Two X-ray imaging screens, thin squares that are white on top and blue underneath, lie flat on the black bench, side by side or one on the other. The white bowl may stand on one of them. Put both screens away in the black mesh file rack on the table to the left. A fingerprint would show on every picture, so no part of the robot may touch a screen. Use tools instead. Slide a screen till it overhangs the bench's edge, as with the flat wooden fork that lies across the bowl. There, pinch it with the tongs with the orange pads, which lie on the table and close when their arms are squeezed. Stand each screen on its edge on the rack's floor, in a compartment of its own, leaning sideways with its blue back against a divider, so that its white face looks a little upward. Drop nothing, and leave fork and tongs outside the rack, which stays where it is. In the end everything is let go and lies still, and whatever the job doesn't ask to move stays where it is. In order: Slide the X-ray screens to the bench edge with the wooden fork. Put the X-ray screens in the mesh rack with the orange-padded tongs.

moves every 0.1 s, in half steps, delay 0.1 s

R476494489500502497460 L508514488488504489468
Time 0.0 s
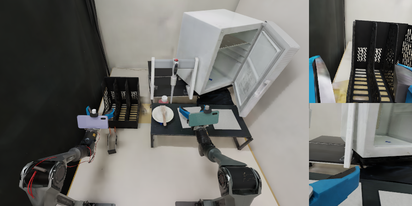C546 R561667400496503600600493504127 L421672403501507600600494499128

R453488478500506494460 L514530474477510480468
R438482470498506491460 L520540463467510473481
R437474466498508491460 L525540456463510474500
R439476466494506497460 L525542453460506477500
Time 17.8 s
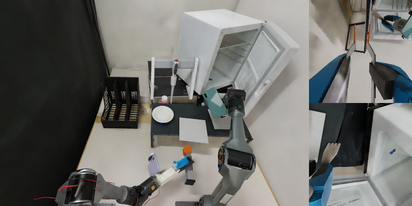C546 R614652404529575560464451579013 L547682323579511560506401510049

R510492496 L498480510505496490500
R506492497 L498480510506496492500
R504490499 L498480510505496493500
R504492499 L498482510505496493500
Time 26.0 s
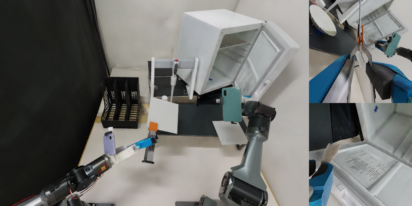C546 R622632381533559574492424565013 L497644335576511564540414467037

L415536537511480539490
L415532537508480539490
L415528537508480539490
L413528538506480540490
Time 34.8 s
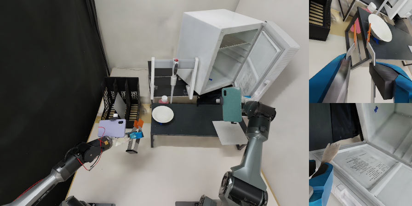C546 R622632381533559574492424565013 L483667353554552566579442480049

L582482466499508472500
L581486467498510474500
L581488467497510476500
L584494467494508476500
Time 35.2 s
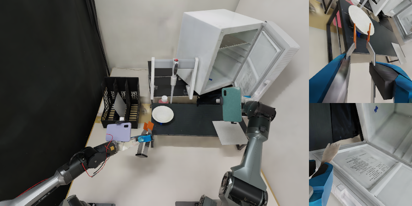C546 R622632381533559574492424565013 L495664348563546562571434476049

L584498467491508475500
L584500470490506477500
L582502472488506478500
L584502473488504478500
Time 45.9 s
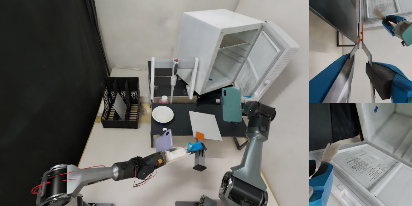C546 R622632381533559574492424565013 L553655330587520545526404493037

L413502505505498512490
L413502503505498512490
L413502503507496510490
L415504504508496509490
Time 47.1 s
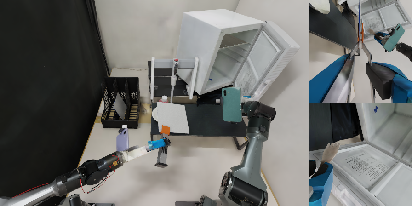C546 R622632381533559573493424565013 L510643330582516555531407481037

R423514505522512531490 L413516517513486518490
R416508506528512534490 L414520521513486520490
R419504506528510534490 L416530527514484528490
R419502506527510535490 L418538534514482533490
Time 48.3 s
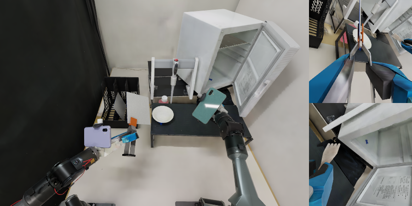C546 R581643382510545589553422534013 L474649344551540576579442478037

R415506504516500545490 L437552549494484554490
R416506503516498545490 L435550548493484555490
R416506503515498546490 L442548558490484552490
R416506503513498547490 L450544567487484552490
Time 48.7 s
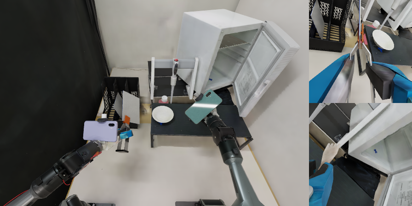C546 R567647383500540592571436529013 L466654352533553578592463486037

R415506504512496549490 L463540579485486543490
R416506503509496549490 L470536586483488535490
R416506503506494546490 L476532589483490526490
R412508501505494550490 L484530587482494519490
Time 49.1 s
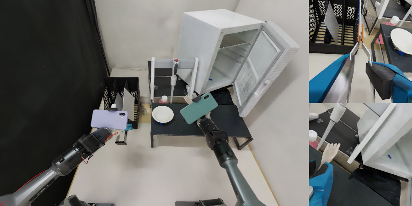C546 R554649384489535593584454527013 L463658366518563576598479494037

R413516503501494545490 L490532584482496513490
R413526503496494544490 L490536582481498512490
R416538503492492539490 L489542580480500510490
R419542503491492535490 L487550579477500510490
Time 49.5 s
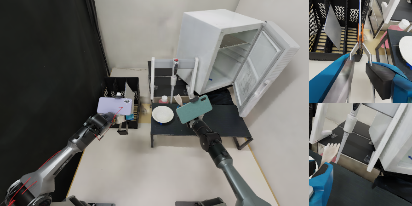C546 R540653385478532592592474531013 L463659380515568572598482496037

R421544502490492531490 L485566570468500507490
R422546503487492528490 L483580561463500504490
R425546503486492526490 L482590551459500502490
R431544501487492525490 L482590540460502501490
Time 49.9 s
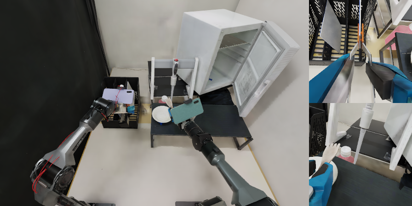C546 R527660385470534589593490535013 L462666393515577561598482499037

R449530500491494519490 L485576525467502500490
R466526498494496514490 L485570516473504500490
R477526499494496508490 L487562512477504499490
R480526496495496507490 L487558509480504499490
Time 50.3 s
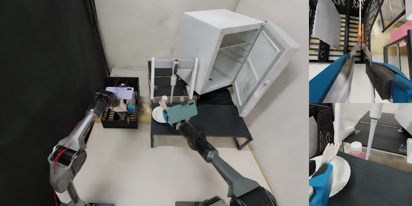C546 R522665386467536587593499536013 L461674399518584552598480500037

R482526495494496505490 L487556506480502499490
R485518495496496504490 L489548499484502501490
R488516495 L489544494487500501490
R489518497 L489544491487500501490
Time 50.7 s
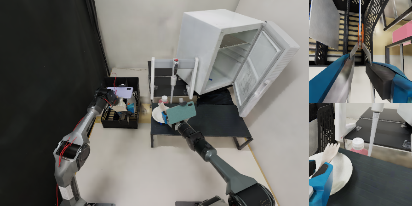C546 R521667386466538586593501536013 L461677401519585548598478500037

R490520495496498501490 L489546494489500499490
R490522495 L489550494490500501490
R492522494 L488554495490500501490
R493520495496500501490 L489548497490500501490
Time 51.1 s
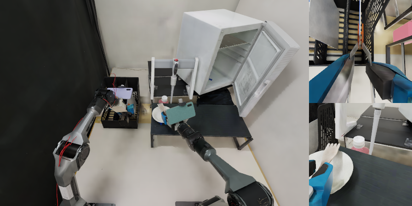C546 R520669386465539586593502537013 L460680401520586547597477500037

R493514495 L490538495491500502490
R493510495 L490534495493500501490
R493506495 L492532494493500501490
R492506494 L492532494491500502490
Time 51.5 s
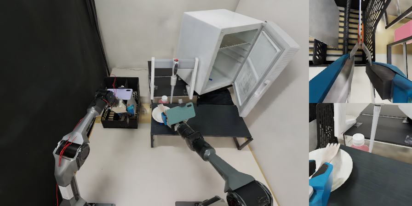C546 R520670386466539585593502536013 L460681401521586547597477499037

R492508494 L492528494491500502490
R495506494 L492526494493500501490
R497506497 L493518493
L496510493
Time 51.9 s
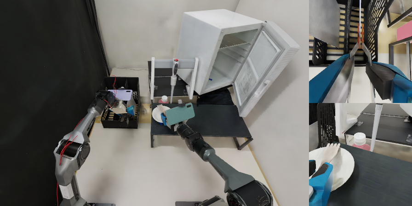C546 R519671385465540585593503537013 L459684401520587545597477500037

L499506496
L502504496
L500504497
L500504497
hold
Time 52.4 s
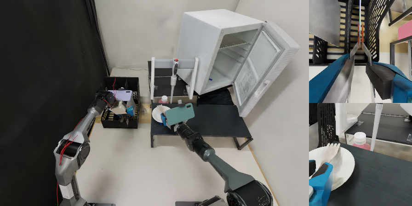C546 R519671385465540585593503537013 L459685400520587544597477500037

hold
hold
R500500500500500500524 L499500499500500500514
R500500500500500500524 L501500499500500500511
R500500500500500500517 L500500500500500500508
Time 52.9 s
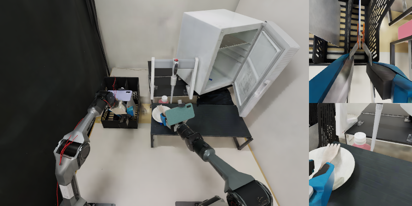C546 R519671385465540585593503537034 L459685400520587544597477500050

hold
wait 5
R503482494504500502500
R503464489508500503500
R507450481512500505500 L500490479
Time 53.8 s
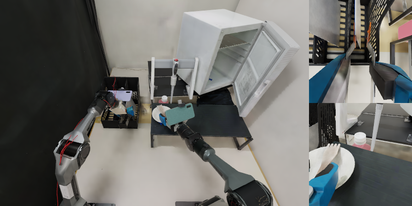C546 R519671385465539585593503537035 L459685400520587544597477500050

R510436475514500506500 L498482459
R513434467517500507500 L499472445
R516436461517500507500 L501462445
R518440457514500506500 L504456442
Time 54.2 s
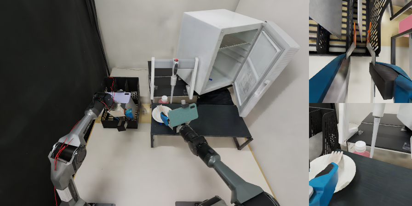C546 R521662380464531588593503537035 L458682392520588543597478500050

R516440456514500506500 L505454439
R511456471510500505500 L501448435
R507480483 L498446429500498503500
R503496492 L497456422502494509500
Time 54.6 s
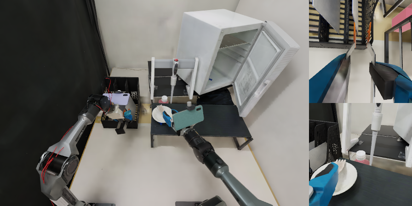C546 R523654376463524590593503537035 L459674382522587544597476500050

R503500494 L499468418504492513500
R503498494 L503504422512490522500
R503496494 L502530431518490529500
R502498496 L506552446525494531500
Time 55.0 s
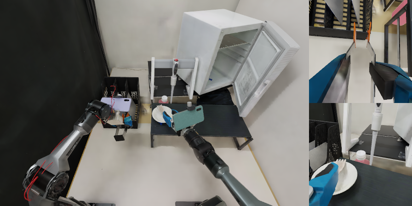C546 R523654375463524590593503537035 L460673367510587548599487502050

L508556464533500527500
L508558482534506520500
L509562492530508513500
L510564505522508507500
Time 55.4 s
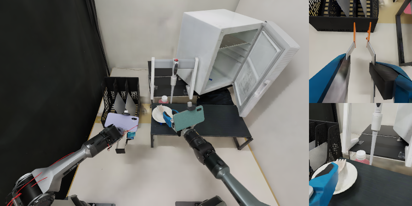C546 R523654375463525590593503537035 L460686360498580559600502500050

L511568509517506504500
L511570512511504501500
L511576512507504499500
L511584512501504499500
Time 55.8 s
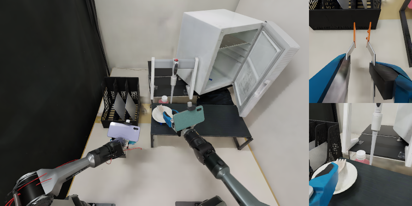C546 R523654375463525590593503537035 L460698361498577564600503499050

L511586512497504497500
L508576509
L504566507
L501546507
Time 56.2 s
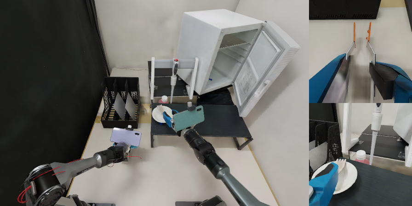C546 R523654375463525590593503537035 L461711361500578563600501498050

L501532507
L500518506
L500510503
L499506501
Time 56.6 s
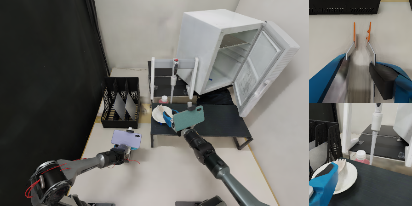C546 R523654375463525590593503537035 L462714362501577563600500497050

L499506501
L499506501
L499506501
L499506501501500501536
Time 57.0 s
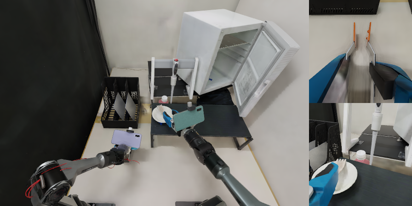C546 R523654375463525590593503537035 L462714362502577564600501497050

L497506500501500501536
L497504500501500501521
hold
hold
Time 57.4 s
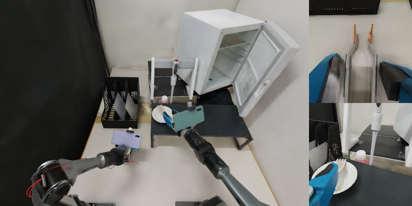C546 R523654375463525590593503537035 L462715362501577564600501497084

hold
hold
L500476500
L500454500
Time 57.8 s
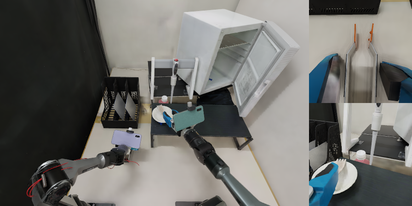C546 R523654375463525590593503537035 L462715362501577564600501497084

L500436500
L500432503
L500438503
L500458500
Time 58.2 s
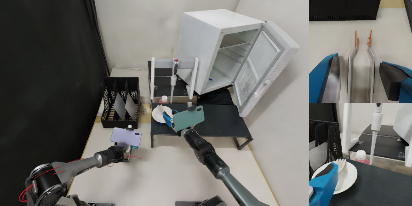C546 R523654375463525590593503537035 L462707362501577564600502497084

L500462500
L501464501
L501462501
L501464501
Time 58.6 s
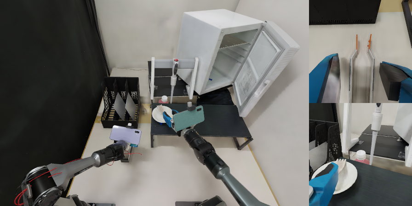C546 R523654375463525590593503537035 L461703362500577563600502497084

L501466501
L503466500
L503466500
L503472500
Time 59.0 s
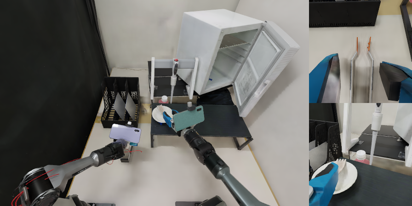C546 R523654375463525590593503537035 L461701362500577564600502497084

L504476502
L504480502
L504482502
L503484500
